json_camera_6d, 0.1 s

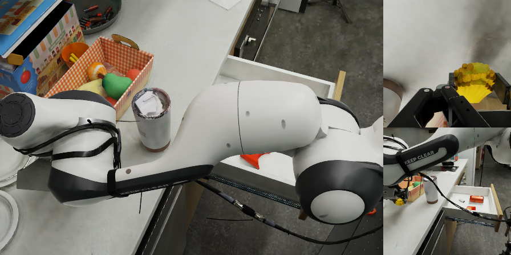R -259 62 902, 1 24 97, -100 -9 3, 53. Camera 1041, 0 -56 -83
{"arm": {"position": [-0.259, 0.062, 0.902], "rotation": [-0.093, 0.967, -0.236, -0.996, -0.087, 0.034], "gripper": 0.053}}

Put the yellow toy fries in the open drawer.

{"arm": {"position": [-0.248, 0.064, 0.893], "rotation": [-0.111, 0.964, -0.242, -0.993, -0.099, 0.065], "gripper": 0.030}}
